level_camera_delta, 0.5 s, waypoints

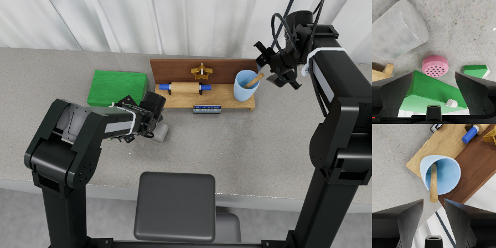R 234 623 416, -14 94 30, -68 -31 66, 33. L -176 768 310, -30 88 36, -79 -2 -62, 70. Camera 814, -1 93 37, 100 2 0

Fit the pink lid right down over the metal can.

R500500500500500500499 L492508507503491501501
